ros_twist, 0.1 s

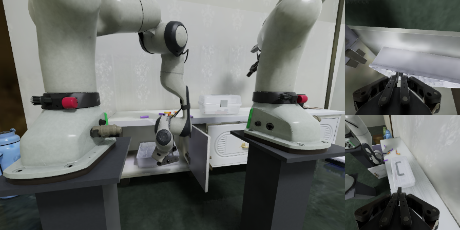R 427 -552 588, 19 59 -79, 95 -31 0, 0. L 447 -3 73, 78 -13 -62, 2 98 -18, 10. Camera -405 121 498, 96 -19 -19, -19 -98 0

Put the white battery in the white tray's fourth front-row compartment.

right_twist: {linear: {x: 0.000, y: 0.000, z: 0.000}, angular: {x: 0.00, y: 0.00, z: 0.00}}
right_gripper: {position: 0.000}
left_twist: {linear: {x: 0.002, y: -0.007, z: -0.014}, angular: {x: -0.01, y: 0.02, z: -0.04}}
left_gripper: {position: 0.002}
